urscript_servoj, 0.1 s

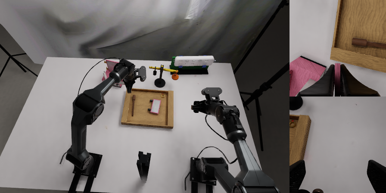R joints 2 58 -42 1 42 -1, 269 -280 214, 58 5 -81, 6 -100 -2, 84. L joints -21 121 -103 6 66 55, 430 103 146, 24 -1 -97, -97 -9 -24, 6. Camera -119 -6 930, 51 2 -86, 5 -100 0
servoj([0.0314, 1.0051, -0.7295, 0.0193, 0.7326, -0.0138]) # right
rq_move(40) # right
servoj([-0.3589, 2.1166, -1.7921, 0.1081, 1.1458, 0.9555]) # left
rq_move(240) # left

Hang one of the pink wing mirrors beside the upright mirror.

rq_move(39) # right
servoj([-0.4005, 2.1460, -1.7912, 0.2815, 1.1299, 0.9953]) # left
rq_move(255) # left
